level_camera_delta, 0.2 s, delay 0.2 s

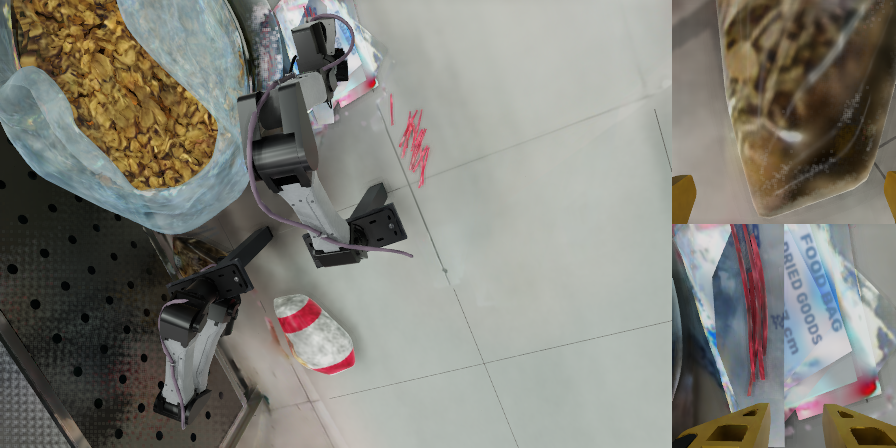R -281 1124 -8, -15 97 19, 99 14 7, 24. L -631 1211 -639, -52 85 -8, 12 17 98, 93. Camera 1303, -21 92 -33, 97 23 0

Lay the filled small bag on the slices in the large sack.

R517473503510501488501 L500500500500500500501
